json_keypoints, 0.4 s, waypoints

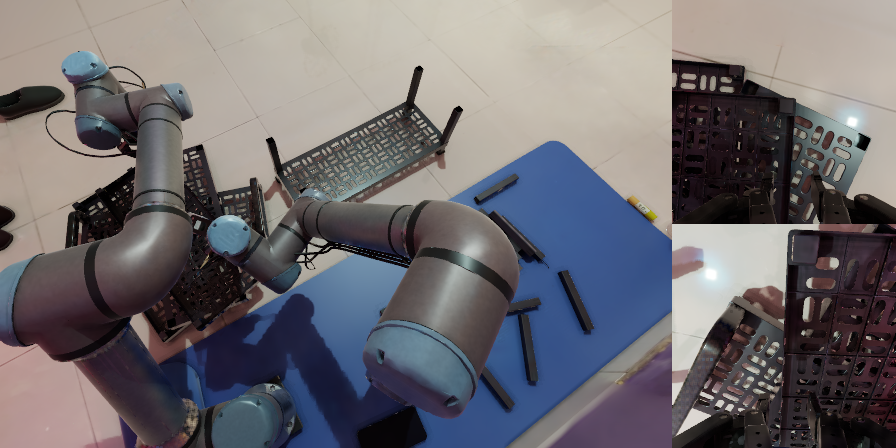R 435 102 148, 47 9 -88, -22 98 -2, 36. L 754 169 182, 2 -2 -100, 27 -96 2, 36. Camera -2 24 1003, 34 -20 -92, -51 -86 0
{"right": {"points": [378.8, 92.1, 253.7, 440.7, 74.9, 148.5, 428.6, 130.0, 147.5]}, "left": {"points": [752.2, 171.7, 302.0, 761.7, 142.3, 182.7, 746.5, 196.4, 181.4]}}

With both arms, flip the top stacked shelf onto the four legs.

{"right": {"points": [403.8, 92.2, 198.5, 465.6, 75.0, 93.2, 453.6, 130.4, 92.4]}, "left": {"points": [752.1, 171.7, 301.9, 761.7, 142.2, 182.6, 746.4, 196.6, 181.3]}}
